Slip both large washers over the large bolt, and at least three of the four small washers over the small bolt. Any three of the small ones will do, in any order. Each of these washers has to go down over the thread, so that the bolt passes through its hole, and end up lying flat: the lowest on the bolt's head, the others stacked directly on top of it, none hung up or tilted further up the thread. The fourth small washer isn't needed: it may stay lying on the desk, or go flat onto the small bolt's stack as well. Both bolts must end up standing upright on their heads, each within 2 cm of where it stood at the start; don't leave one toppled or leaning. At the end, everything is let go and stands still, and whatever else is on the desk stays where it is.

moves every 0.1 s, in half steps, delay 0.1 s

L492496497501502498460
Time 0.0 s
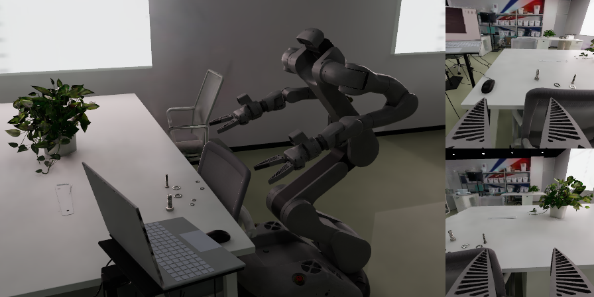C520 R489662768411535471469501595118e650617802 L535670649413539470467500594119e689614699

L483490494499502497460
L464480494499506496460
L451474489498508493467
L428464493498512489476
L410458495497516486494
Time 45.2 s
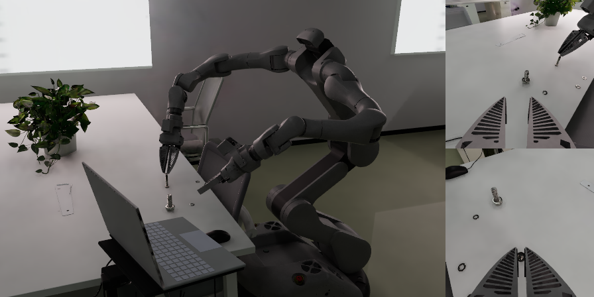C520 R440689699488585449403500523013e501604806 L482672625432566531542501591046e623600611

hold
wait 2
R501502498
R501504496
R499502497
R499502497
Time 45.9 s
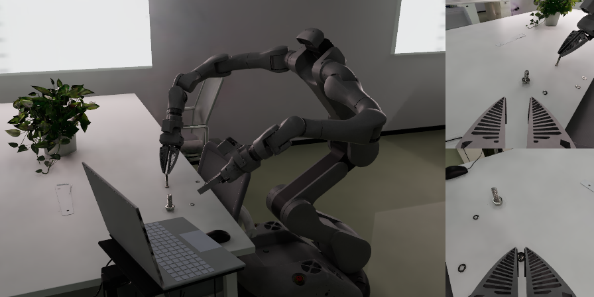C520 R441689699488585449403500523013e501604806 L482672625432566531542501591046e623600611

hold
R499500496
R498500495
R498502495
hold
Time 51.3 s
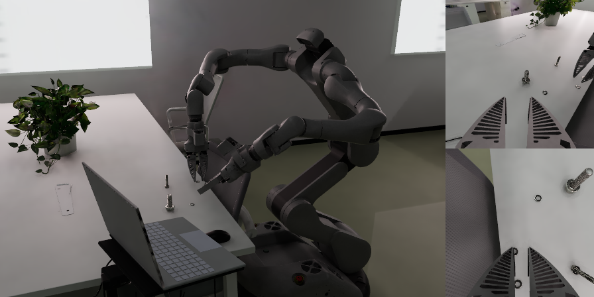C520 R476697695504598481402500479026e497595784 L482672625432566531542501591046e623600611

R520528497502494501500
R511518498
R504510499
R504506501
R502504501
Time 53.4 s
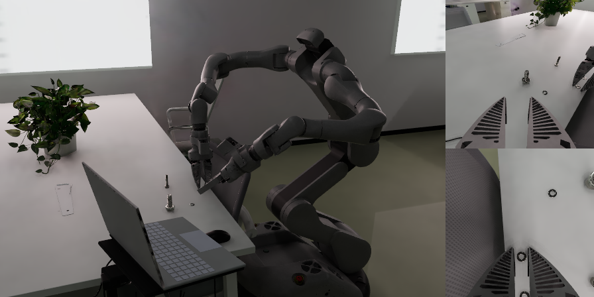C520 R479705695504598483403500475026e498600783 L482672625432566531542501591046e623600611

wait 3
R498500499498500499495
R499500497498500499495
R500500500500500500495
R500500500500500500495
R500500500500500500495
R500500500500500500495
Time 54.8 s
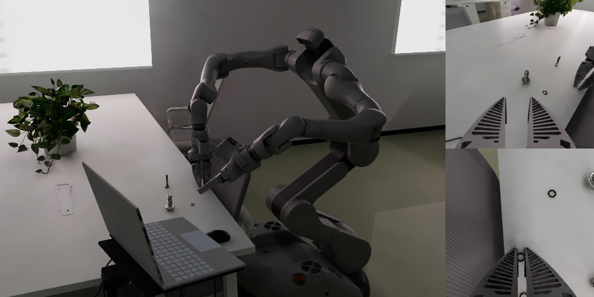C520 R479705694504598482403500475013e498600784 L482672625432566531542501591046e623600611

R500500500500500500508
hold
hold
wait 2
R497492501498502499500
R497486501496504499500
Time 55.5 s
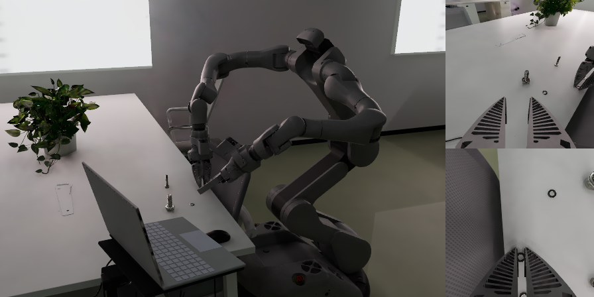C520 R479705695504598482403500475013e498600784 L482672625432566531542501591046e623600611

R486472503492508499500
R478460503490512499500
R458456510485516499500
R443454516484520498500
R431456520482522498500
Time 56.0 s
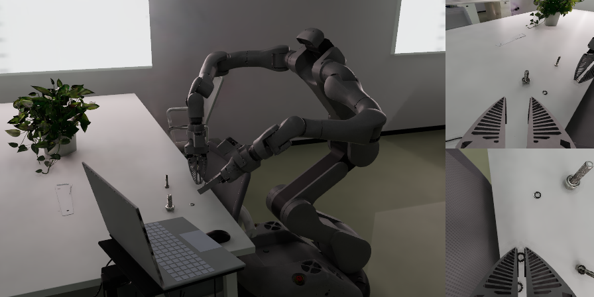C520 R473699696503597474401499484013e498599792 L482672625432566531542501591046e623600611

R427460519479522499500
R425468520477524498500
R424474524479524499500
R427478521482522498500
R433480516482520498500
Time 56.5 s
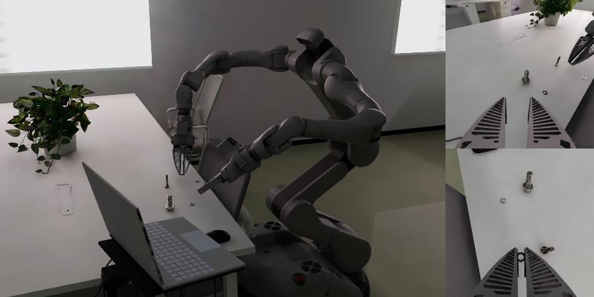C520 R455691701497591459400498503013e500600804 L482672625432566531542501591046e623600611

R445484510484516498500e510524519
R452490508488514498500e509524512
R468502508492510497500
R472500501492508499500
R482496496494504500500
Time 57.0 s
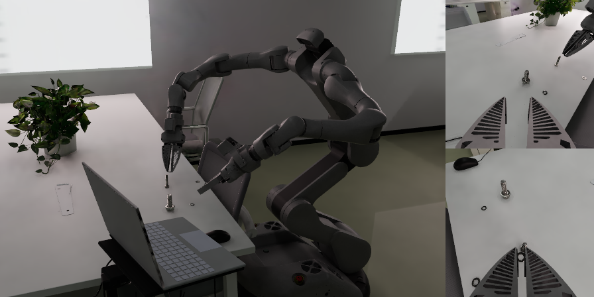C520 R443689703492586450401500515013e502604808 L482672625432566531542501591046e623600611

R489496494
R496494492
R500494494
R501494496
R501494496
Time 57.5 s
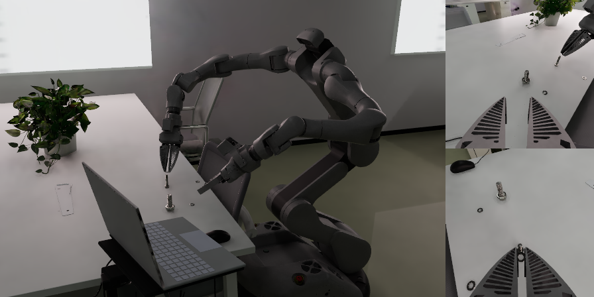C520 R441689703492586449401500516013e502605808 L482672625432566531542501591046e623600611

R499494496
R499494496
R499494496
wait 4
R501500496
R500500494
R499502491
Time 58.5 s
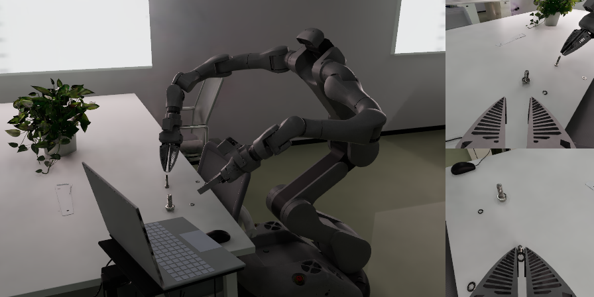C520 R441689702492585449401500516013e502605808 L482672625432566531542501591046e623600611

R500502489
R500502489
R498502489
R497502490
R497502490
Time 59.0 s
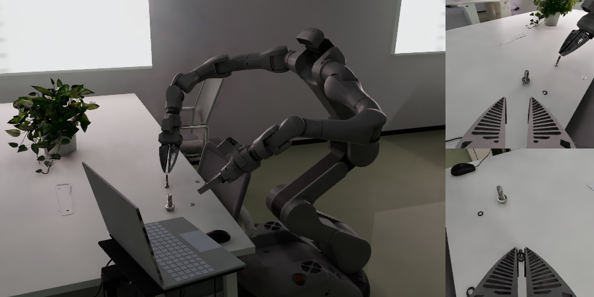C520 R441689700492585448401501516013e501605806 L482672625432566531542501591046e623600611

R498502493
R498502493
R497502497
R498502499
hold
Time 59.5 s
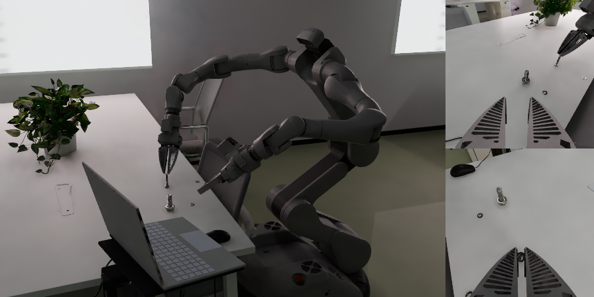C520 R441689698492585448401500516013e501605804 L482672625432566531542501591046e623600611

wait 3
R500502500
R501502498
R499502497
R499502497
R499502496
R499502496
R498500495
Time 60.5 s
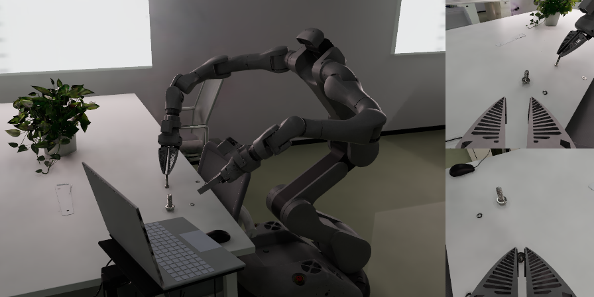C520 R441690697492585449401500516013e501605803 L482672625432566531542501591046e623600611

R498500495
hold
hold
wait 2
R498502499503502499500
R498502499504502499500
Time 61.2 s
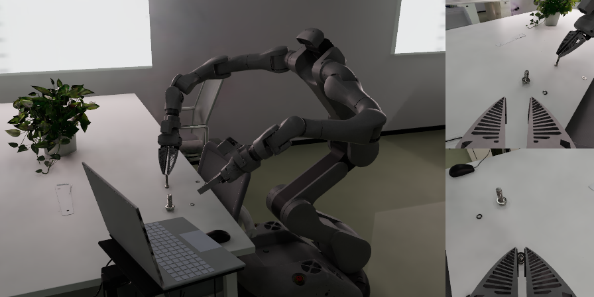C520 R441690697492586449401501516013e501605802 L482672625432566531542501591046e623600611

R499502497509500499500
R498502499513500498500
R500506500518500498500
R499506502520500499500
R499508502520500499500
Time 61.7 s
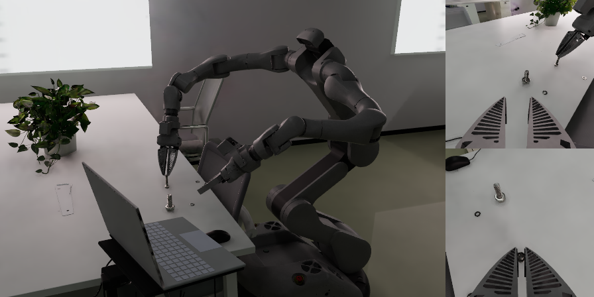C520 R441691696493590457402501517013e499603795 L482672625432566531542501591046e623600611

R497508501518498498500
R497508501515498499500
R497508501513500500500
R499510502511500500500
R499512504508500501500
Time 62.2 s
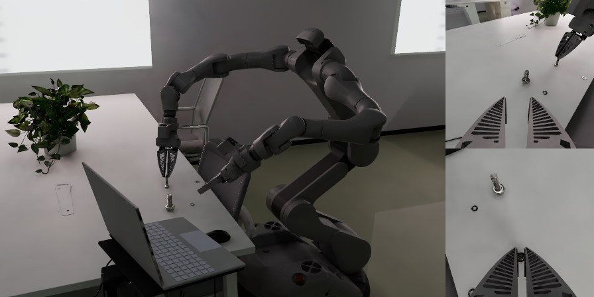C520 R441693696495594468401501517013e498600783 L482672625432566531542501591046e623600611

R496512505506500500500
R495514507508500501500
R496512505506500500500
R499510502
R498512506
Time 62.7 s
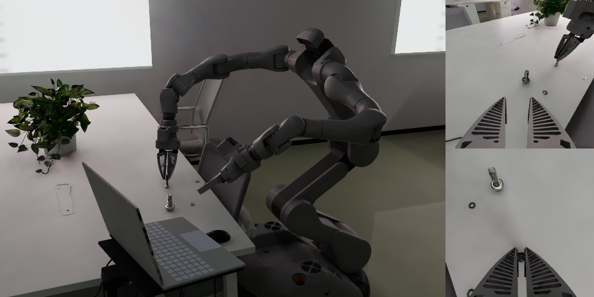C520 R441695696496596471401501517013e499601779 L482672625432566531542501591046e623600611

R498516506506500500500
R497514508
R499512502
R498512506
R500512506
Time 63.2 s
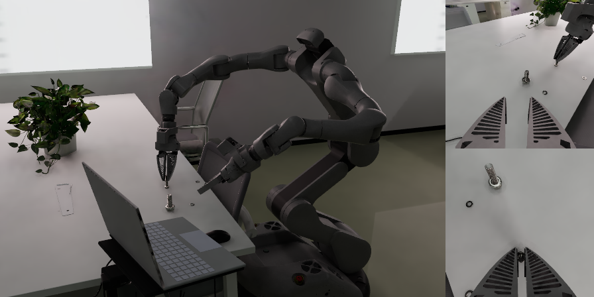C520 R441697696496596473402501517013e499601777 L482672625432566531542501591046e623600611

R500510506502500501514
R498510506502500501508
R498508506
R498506506
R500504506
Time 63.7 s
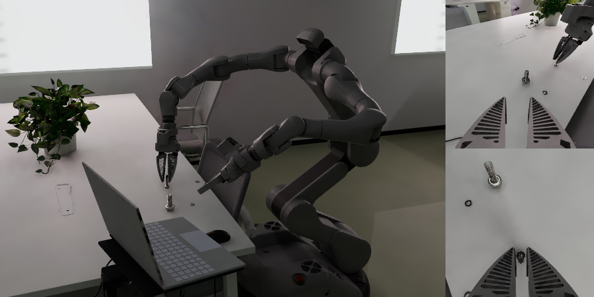C520 R441698696496596473402501517022e499602776 L482672625432566531542501591046e623600611

R498504506
R498504506
R499504504
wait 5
R501488503502494501506
R502476505502488501506
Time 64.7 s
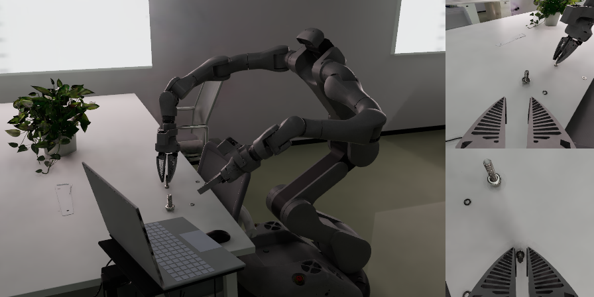C520 R441698697496597474401501517022e499601777 L482672625432566531542501591046e623600611

R499444502501482503505
R496426505501478503500
R520416516501474503500
R546418525503472503500
R578470538504472501500
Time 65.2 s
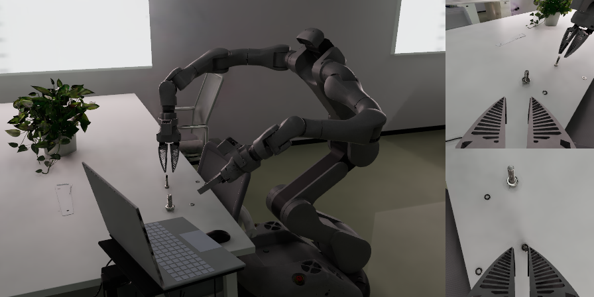C520 R446686700501597477400501498026e497594781 L482672625432566531542501591046e623600611

R595520544504472501500
R593552544504474501500e507528570
R583556536504478501500e508536554
R569558527503482499500
R556552520503484499500
